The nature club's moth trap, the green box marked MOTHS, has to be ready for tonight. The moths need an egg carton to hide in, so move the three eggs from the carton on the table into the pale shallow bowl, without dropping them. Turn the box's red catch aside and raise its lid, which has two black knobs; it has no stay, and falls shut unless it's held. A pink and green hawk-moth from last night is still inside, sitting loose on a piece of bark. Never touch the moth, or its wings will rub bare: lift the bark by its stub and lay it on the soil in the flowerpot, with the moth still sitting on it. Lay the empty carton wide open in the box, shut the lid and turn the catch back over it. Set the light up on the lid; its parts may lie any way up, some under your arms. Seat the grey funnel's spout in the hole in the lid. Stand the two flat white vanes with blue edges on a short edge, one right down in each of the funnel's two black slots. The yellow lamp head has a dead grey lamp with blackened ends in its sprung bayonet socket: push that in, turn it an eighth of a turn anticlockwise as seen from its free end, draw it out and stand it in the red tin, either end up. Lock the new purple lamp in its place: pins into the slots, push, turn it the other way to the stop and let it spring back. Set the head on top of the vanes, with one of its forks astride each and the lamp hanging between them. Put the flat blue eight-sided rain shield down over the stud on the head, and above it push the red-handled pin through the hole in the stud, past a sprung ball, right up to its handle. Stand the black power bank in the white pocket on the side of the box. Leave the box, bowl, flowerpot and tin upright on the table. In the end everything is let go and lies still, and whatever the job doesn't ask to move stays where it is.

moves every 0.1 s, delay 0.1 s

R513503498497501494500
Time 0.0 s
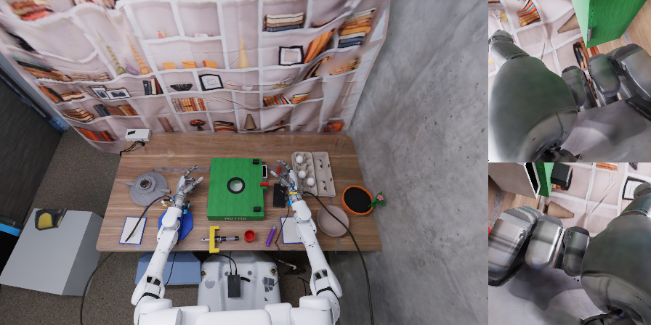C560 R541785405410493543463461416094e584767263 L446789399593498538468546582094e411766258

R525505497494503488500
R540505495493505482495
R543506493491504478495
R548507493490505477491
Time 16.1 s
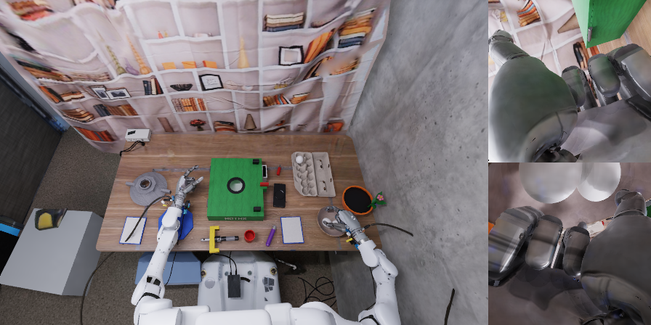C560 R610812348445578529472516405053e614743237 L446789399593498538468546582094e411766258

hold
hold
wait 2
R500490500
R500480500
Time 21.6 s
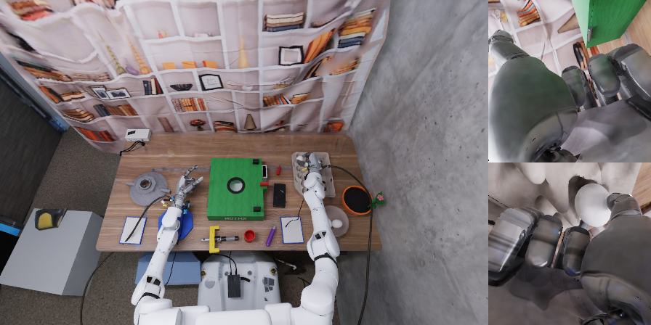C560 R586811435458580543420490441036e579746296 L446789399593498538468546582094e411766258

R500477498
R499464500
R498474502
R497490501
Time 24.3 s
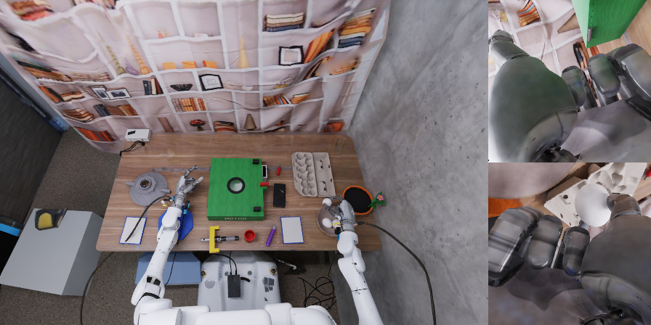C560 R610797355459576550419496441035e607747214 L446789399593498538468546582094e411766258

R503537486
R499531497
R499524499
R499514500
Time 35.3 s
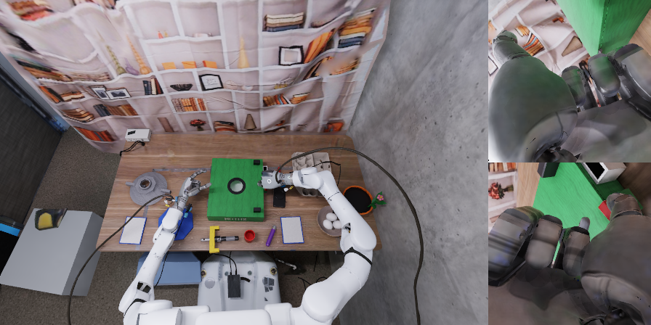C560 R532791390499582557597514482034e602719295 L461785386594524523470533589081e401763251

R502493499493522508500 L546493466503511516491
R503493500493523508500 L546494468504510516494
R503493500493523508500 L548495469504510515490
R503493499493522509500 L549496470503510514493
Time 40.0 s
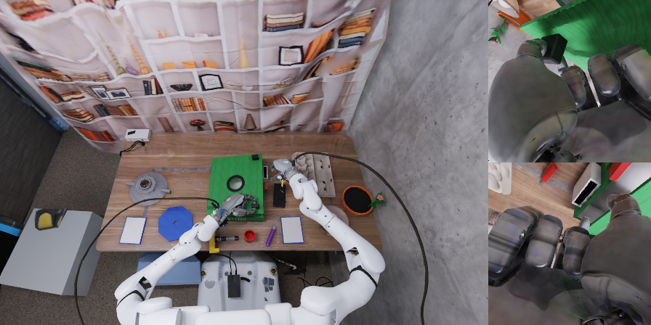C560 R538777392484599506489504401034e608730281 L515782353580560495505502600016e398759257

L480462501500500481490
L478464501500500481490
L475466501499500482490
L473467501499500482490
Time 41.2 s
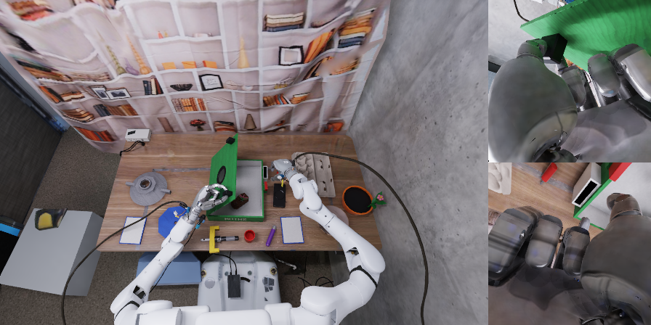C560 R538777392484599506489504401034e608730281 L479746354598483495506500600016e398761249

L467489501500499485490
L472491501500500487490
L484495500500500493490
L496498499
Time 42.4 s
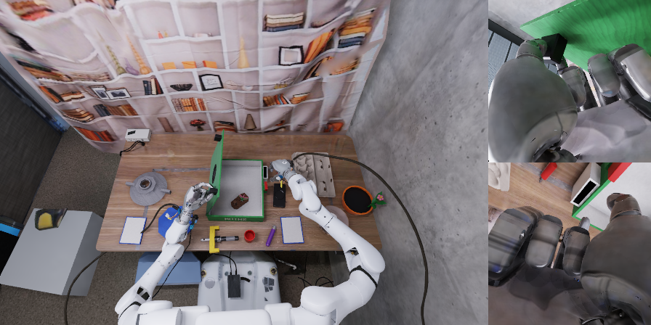C560 R534779390488599508498508400034e608731281 L468743354594466495505500600016e400763248

R461522474505478487500
R453523472505476487500
R451522473504476487500
R450521475504477486505
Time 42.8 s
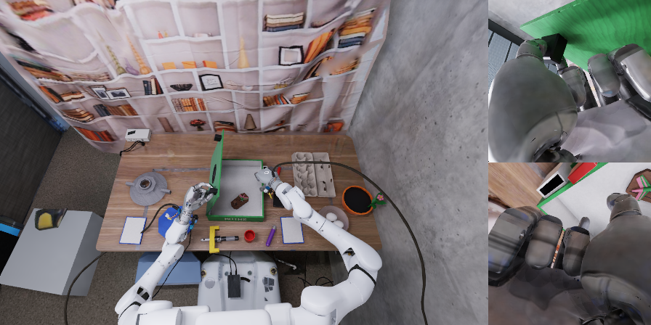C560 R518787380504599515532513406034e605733283 L468743354594466495505500600016e400763248

R451520477505477485505
R453522480505477485500
R457523482506478485500
R465526487506479484500
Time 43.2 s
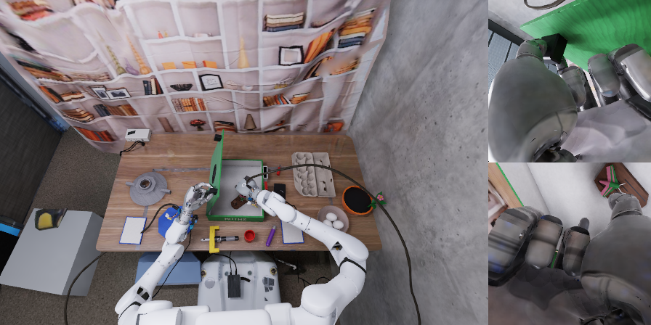C560 R499795371518594529563511423038e597736290 L468743354594466495505500600016e400763248

R471528490506479484500
R484526495506482486500
R493524499506485488500
R499514501503492493500
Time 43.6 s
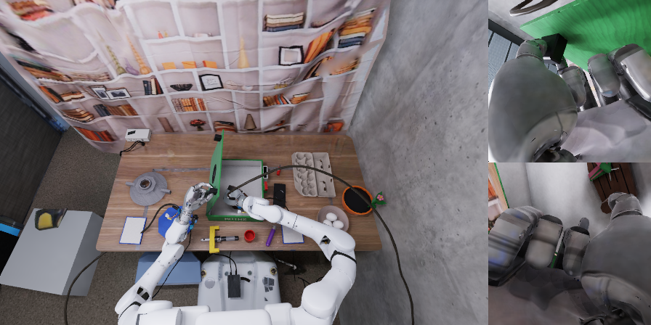C560 R491805369527586544582503443038e590737296 L468743354594466495505500600016e400763248

R499505499
hold
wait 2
R499508501
R498516502
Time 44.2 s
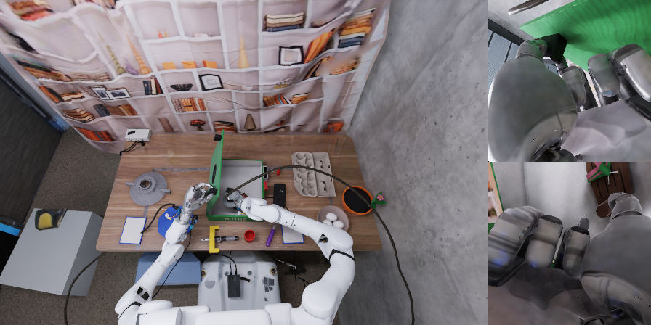C560 R490807369527585545584502445038e588737297 L468743354594466495505500600016e400763248

R500520500
R501519498
R501511499
R500505498
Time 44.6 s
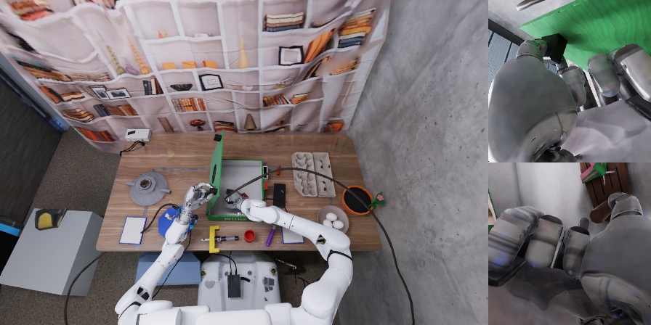C560 R490813369528585545584502445038e587739297 L468743354594466495505500600016e400763248

R500501500500500501461
R499501499500500501461
R501501500500500500487
R501501500500500500487
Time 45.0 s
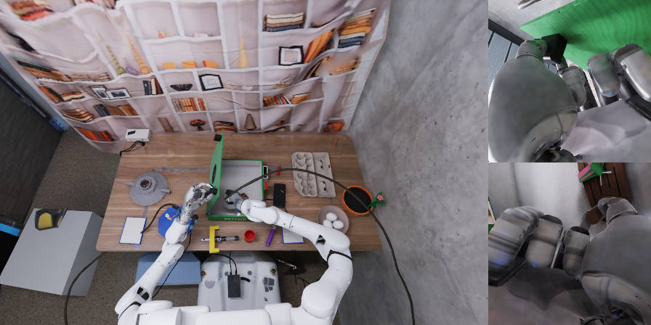C560 R490813369527585545584502446016e587739297 L468743354594466495505500600016e400763248

R501501500500500500487
R501497500
R501493500
R501483500
R501473502
R500479503
R500490503
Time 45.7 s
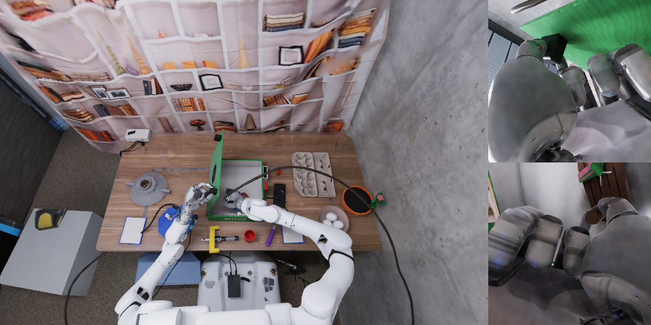C560 R490806369527585545584502446016e589737297 L468743354594466495505500600016e400763248

hold
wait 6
R501489500
R501478500
R510467498501497500490
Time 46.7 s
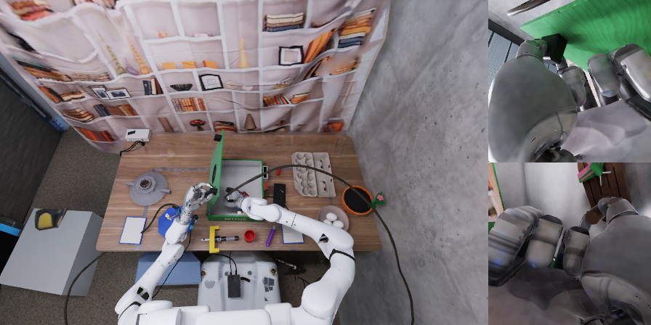C560 R491803368527585544584502445016e591734297 L468743354594466495505500600016e400763248

R520463494501493499490
R530464494501491498490
R531464493502490499490
R536467495502491499490
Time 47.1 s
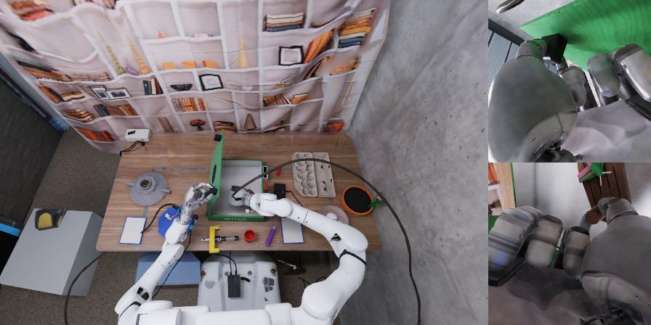C560 R501790365523585547590500456016e600725294 L468743354594466495505500600016e400763248

R538469496501492499490
R540472500501493499490
R541474502502493499490
R544478504501494499490
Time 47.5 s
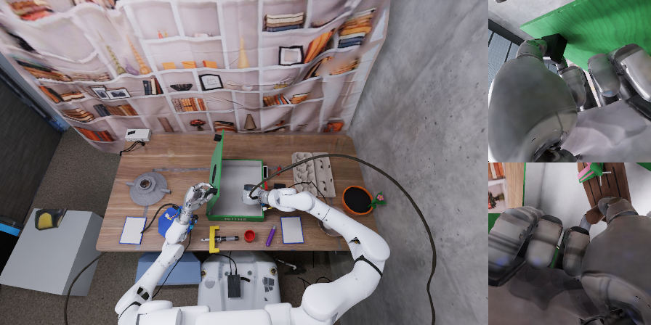C560 R517779363518585550594499467016e610715287 L468743354594466495505500600016e400763248

R546480507501496498490
R547483510501497498490
R546485510501497499490
R548488512
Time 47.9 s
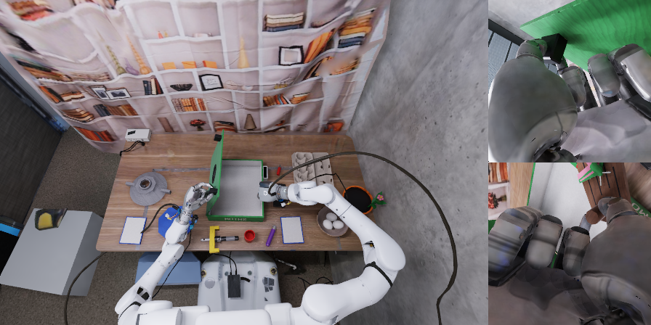C560 R535773365517584552596497474016e615708281 L468743354594466495505500600016e400763248

R548490513
R548493514
R547494514500501499490
R547496515
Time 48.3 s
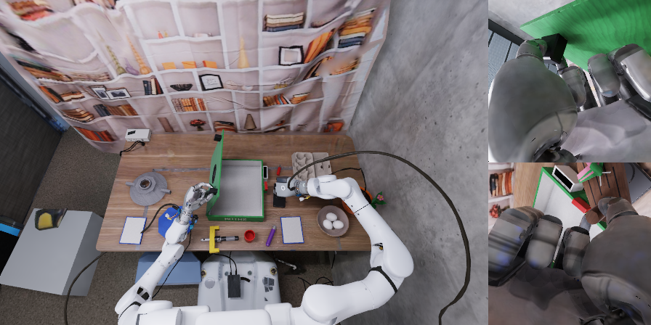C560 R555771371517584552597496474016e617705278 L468743354594466495505500600016e400763248

R546497516500503500490e499502501
R546499516500505500490
R544501516500505501490
R544503516500505501490
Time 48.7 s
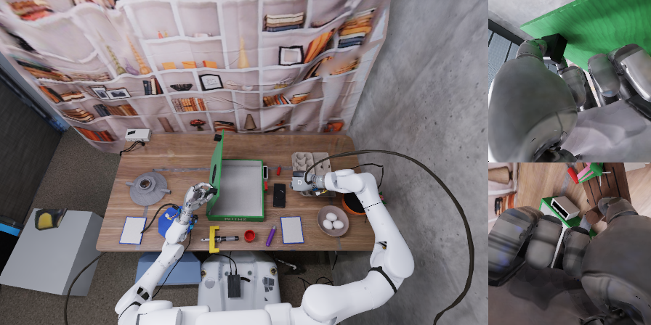C560 R573771377520583552595495470016e616705279 L468743354594466495505500600016e400763248

R543504516500506501490
R543506516500508501490
R544508516499509500490
R544509516499510500490
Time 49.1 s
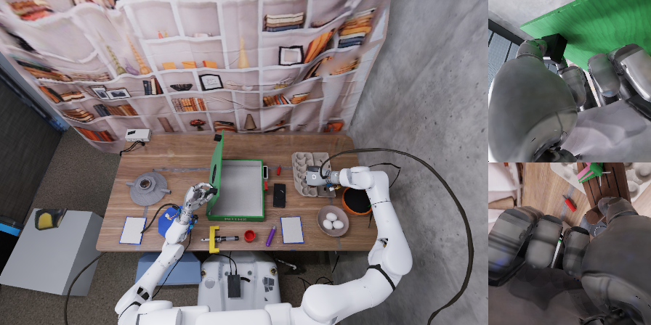C560 R592773385526583549592495461016e615705281 L468743354594466495505500600016e400763248

R543509515500510501490
R545511515500512501490
R544512515500514501490
R543513514500515501490
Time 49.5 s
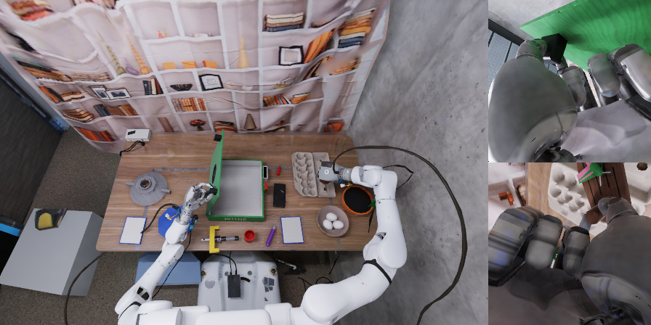C560 R609777391532584544584496446016e612706286 L468743354594466495505500600016e400763248

R544513512500516500490
R542514509500518500490
R538513508501518501490
R534513505501518501490
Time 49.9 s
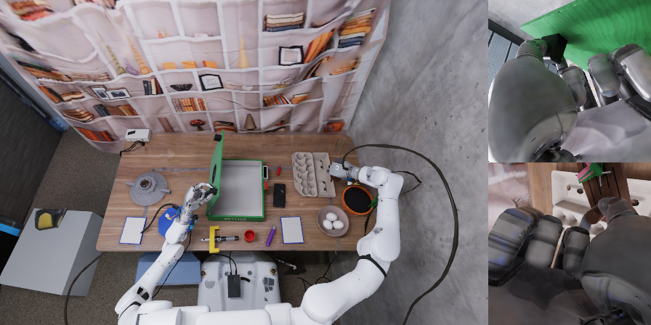C560 R625782396542583536569497428016e609708290 L468743354594466495505500600016e400763248

R531513502500518501490
R527512499500518501490
R523511499500518501490
R521511496500517500490
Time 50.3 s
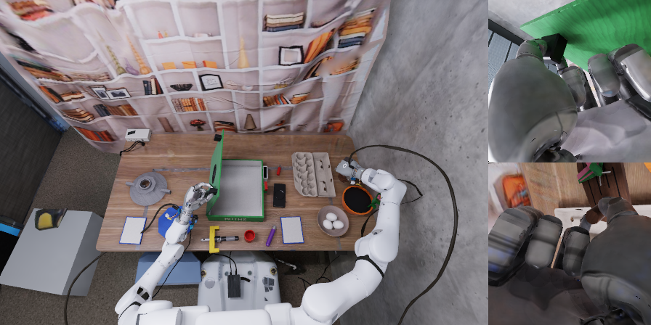C560 R637786397548584524547498412016e610712288 L468743354594466495505500600016e400763248

R518510494501517500490
R516510491501517500490
R514511490500517500490
R511510489500517500490
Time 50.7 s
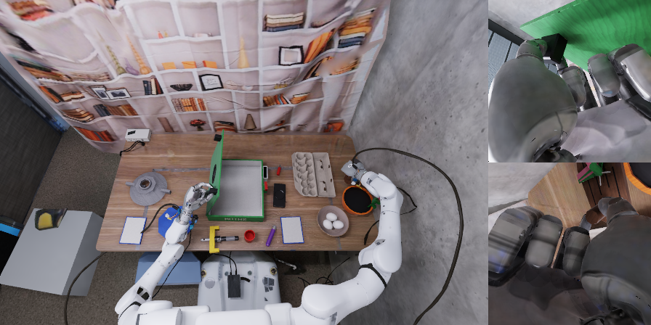C560 R644788395552584512523500403016e614716280 L468743354594466495505500600016e400763248

R509509488500517500490
R507508486500516500490
R505507485500516500490
R504506484500517500490
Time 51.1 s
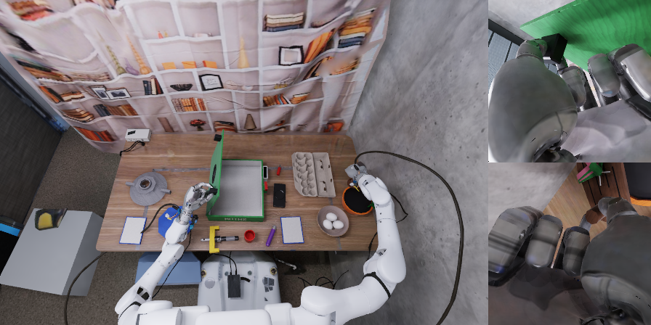C560 R648790390553585499497501400016e617719273 L468743354594466495505500600016e400763248

R502505483501517500490
R499505483501516500490
R499505482500516500490
R498509485500513501490
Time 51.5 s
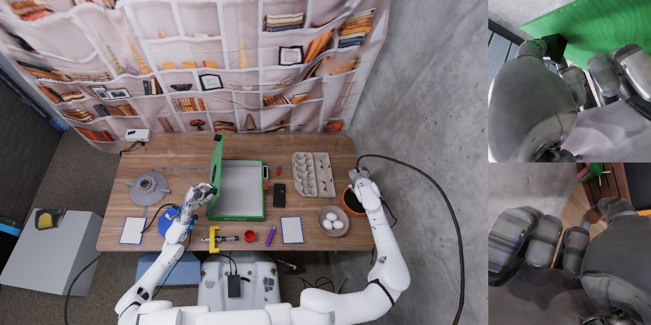C560 R649792383551585486472502404016e618720267 L468743354594466495505500600016e400763248

R499512488501510500490e498515494
R499518493500505500490e496519497
R497524497
R501519499
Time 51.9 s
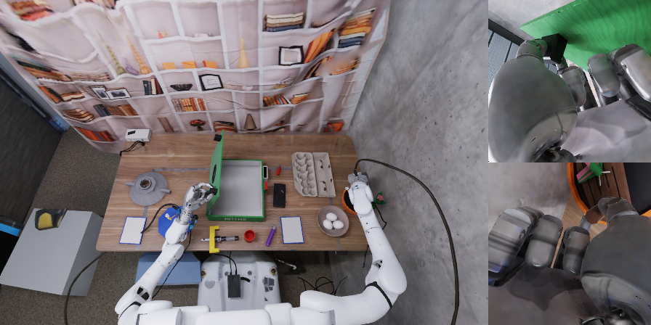C560 R649798380549585483464502407016e618724266 L468743354594466495505500600016e400763248

R502513499
R500509499
R500508499
R500506499e497508499
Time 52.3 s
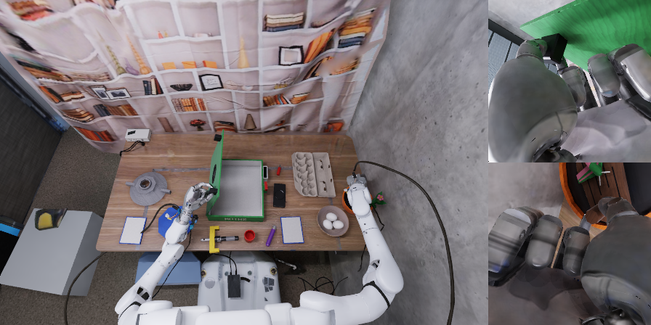C560 R649801380549585483464502407016e617727266 L468743354594466495505500600016e400763248

R501504499e498507499
R500501499500501500527
R501500499500501500527
R500502500500500500519
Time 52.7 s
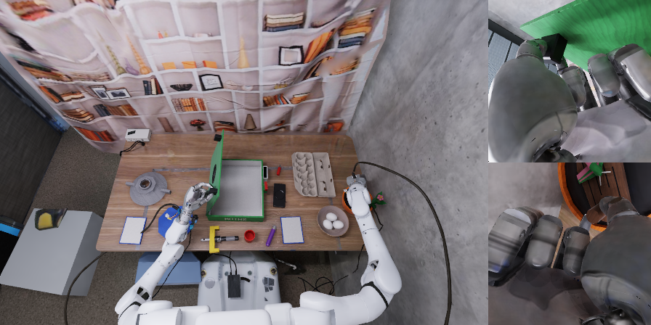C560 R649801380549585482463502407035e616728266 L468743354594466495505500600016e400763248

hold
hold
hold
hold
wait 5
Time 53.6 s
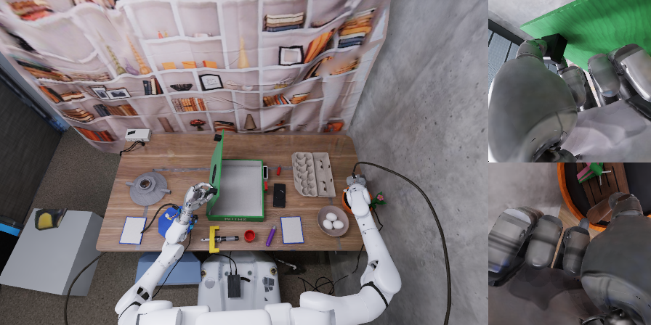C560 R649802380550585482464502407038e616728266 L468743354594466495505500600016e400763248

R500490500
R500481500
R497469505502500503500
R493464509503501506500
R483464520508502513500
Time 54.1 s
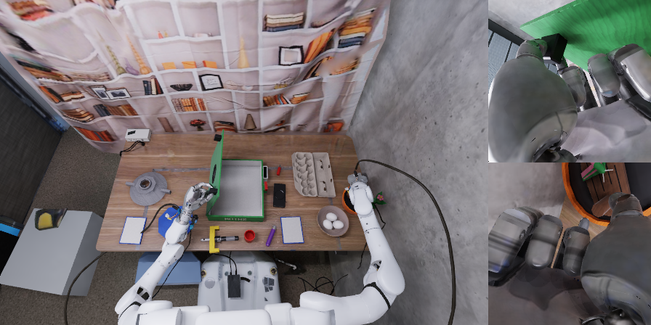C560 R647794381545587482463500407038e617726266 L468743354594466495505500600016e400763248

R472468529511503520500e495507507
R465477531512504522500e492516509
R461483531513504523500
R461492528512505521496
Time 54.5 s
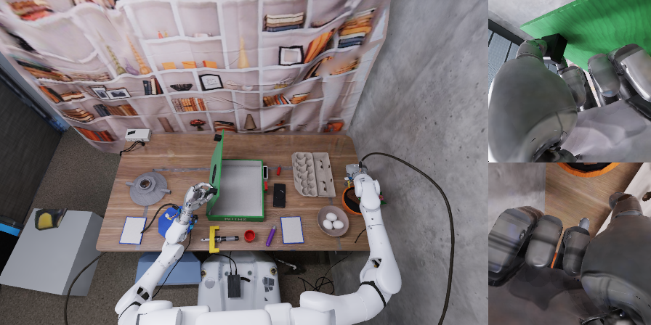C560 R632785392515599495459502409038e615729269 L468743354594466495505500600016e400763248

R459499527511505520500
R457508526511505520500
R458512525512505521500
R461519523511506521500
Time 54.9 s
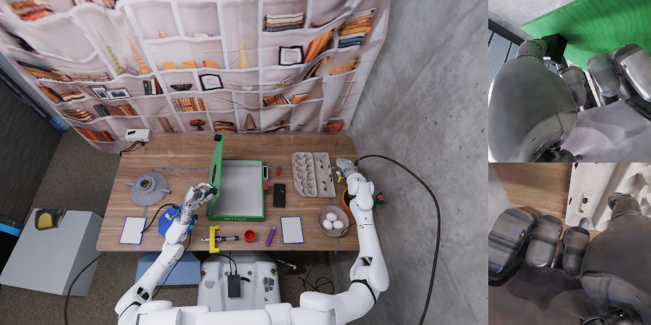C560 R613787403485598511452503412036e609739271 L468743354594466495505500600016e400763248

R463523522511507521500
R465529522511507522500
R469535520511507522500
R478534516509507518500
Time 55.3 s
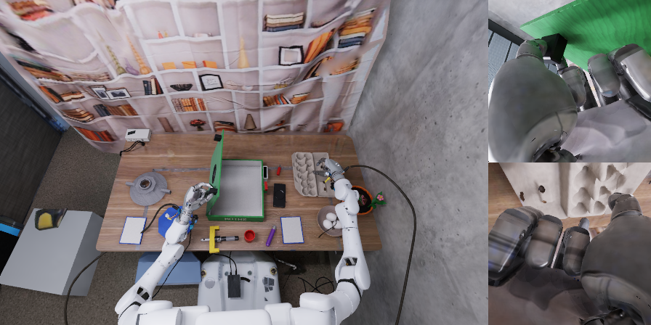C560 R597797412457585529444500417036e599750273 L468743354594466495505500600016e400763248

R484531513507506515500
R494515508504503509500
R501504503500501503500
R504496502
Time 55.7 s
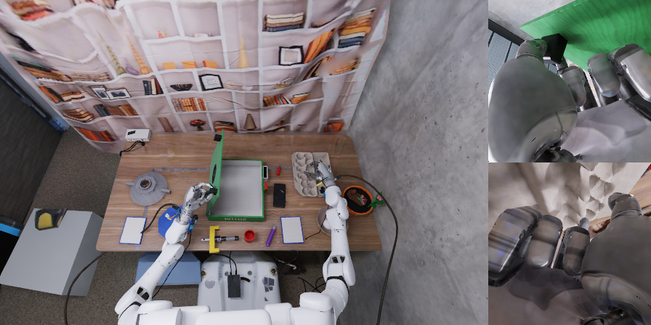C560 R593806415447577536440496420036e592755276 L468743354594466495505500600016e400763248

R502497501
R502498500
R502498500
R502498501
R502498500
R501498500
R501498500
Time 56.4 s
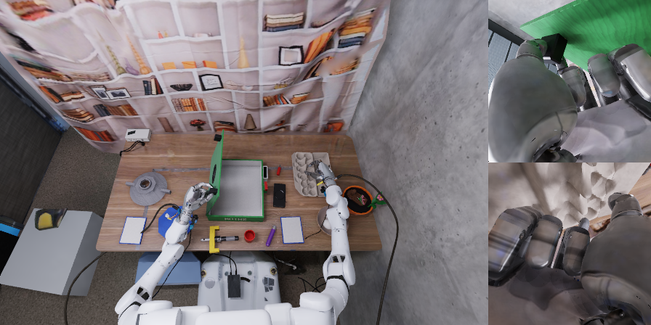C560 R593805415448577536440496420036e592754276 L468743354594466495505500600016e400763248

hold
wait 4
R500508499
R500517498500501500500
R499519499
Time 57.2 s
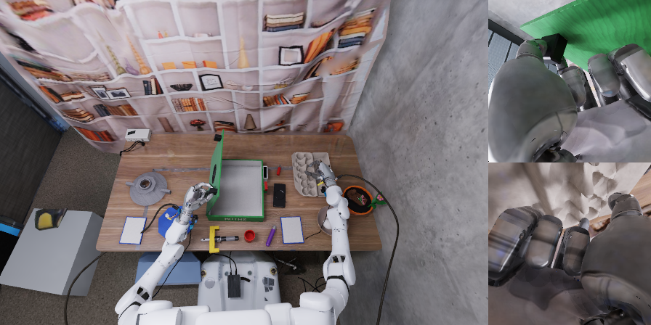C560 R594808415448577536439497421036e592755276 L468743354594466495505500600016e400763248

R498515500
R499510501
R499510501
R498507501
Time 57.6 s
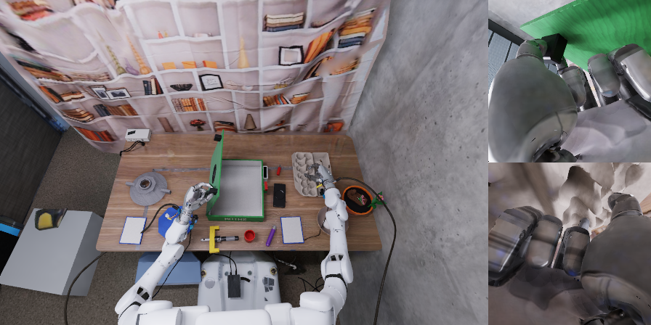C560 R594813415448577536439496421036e591755278 L468743354594466495505500600016e400763248

R498503501
R498500501501500500465
R498500501501500500465
R498501500500500500490
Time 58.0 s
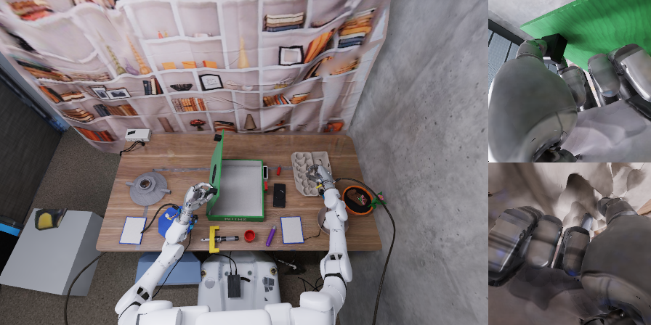C560 R594813415448577537439497421012e590755278 L468743354594466495505500600016e400763248

R498501500500500500491
R498501500500500500491
R498496500
R498491500
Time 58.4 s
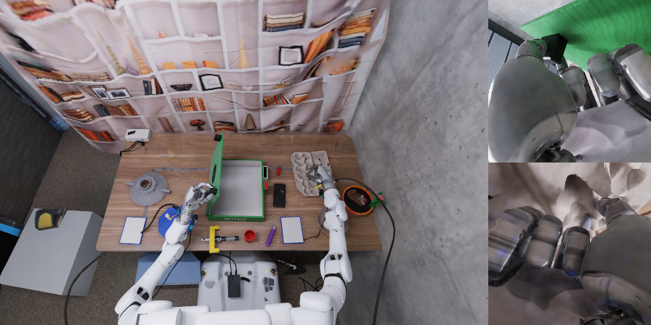C560 R593813415448577537439496421012e591755277 L468743354594466495505500600016e400763248

R499477500
R500465501
R500474502
R499489502
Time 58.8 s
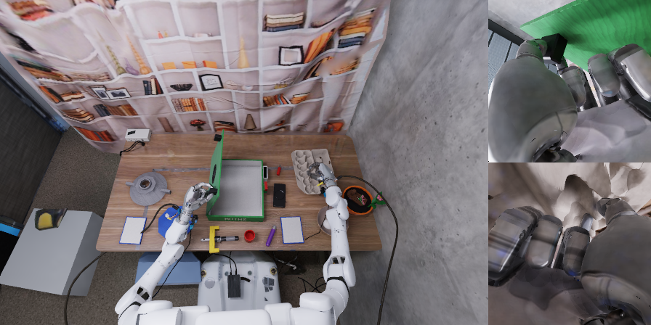C560 R593803415448577537439497421012e593755275 L468743354594466495505500600016e400763248

hold
hold
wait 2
R488490495501499502491
R477480490501499504491
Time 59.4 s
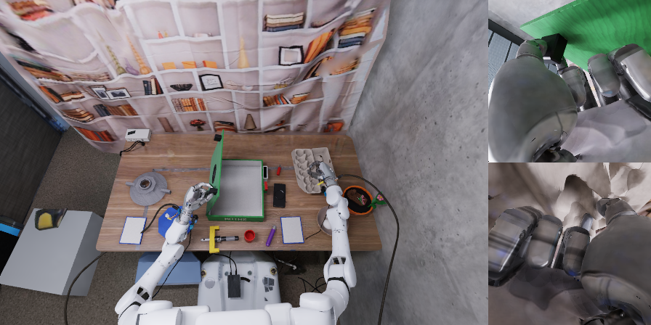C560 R592803414447576537439496421012e593756272 L468743354594466495505500600016e400763248

R465471487502499505491
R458466486503499505491
R451466487503498505491
R449469488502498505491
